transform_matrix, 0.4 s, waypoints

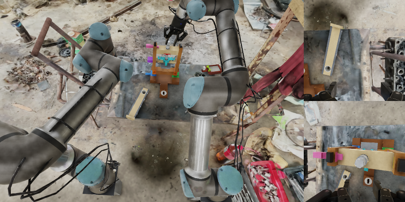R 708 -31 350, -7 24 -97, 5 -97 -24, 45. L 489 270 305, 20 0 -98, 5 100 1, 81. Camera -135 47 1015, 54 1 -84, 6 -100 2
right matrix: 0.996 0.048 -0.069 0.708 0.063 -0.969 0.239 -0.031 -0.056 -0.243 -0.968 0.350; gripper: 0.045
left matrix: -0.979 0.046 0.200 0.489 0.047 0.999 0.002 0.270 -0.200 0.011 -0.980 0.305; gripper: 0.081

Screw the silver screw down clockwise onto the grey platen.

right matrix: 0.864 0.504 0.002 0.724 0.504 -0.864 -0.008 -0.021 -0.002 0.008 -1.000 0.347; gripper: 0.044
left matrix: -0.979 0.046 0.200 0.489 0.047 0.999 0.002 0.270 -0.200 0.012 -0.980 0.305
